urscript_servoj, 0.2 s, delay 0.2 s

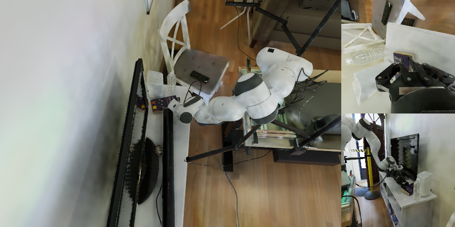R joints 65 66 -43 -124 -3 163 27, 507 7 60, 17 -65 -74, -19 72 -67, 27. Camera 500 713 1309, 3 -45 -89, -100 -7 0
servoj([1.1306, 1.1453, -0.7503, -2.1638, -0.0532, 2.8483, 0.4774])
rq_move(176)

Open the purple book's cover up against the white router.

servoj([1.1296, 1.1483, -0.7489, -2.1562, -0.0560, 2.8447, 0.4820])
rq_move(175)
